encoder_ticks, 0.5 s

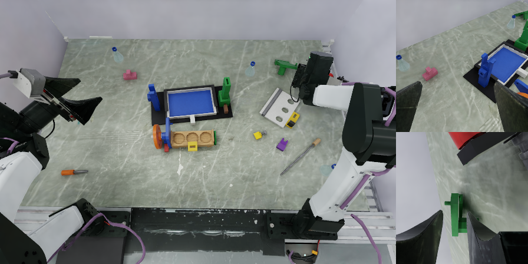R joints -5 120 65 19 20 93, 540 -379 60, 74 -41 -54, -55 11 -83, 29. L joints 28 67 29 38 65 1, 330 305 231, 79 -61 -1, -61 -79 0, 90. Camera 1 -1 720, 39 1 -92, 1 -100 0
1996,3413,2792,2266,2279,3105,29,2365,2815,2372,2477,2793,2060,90

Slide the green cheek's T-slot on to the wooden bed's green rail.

1994,3451,2835,2255,2292,3119,29,2365,2815,2372,2477,2793,2060,90
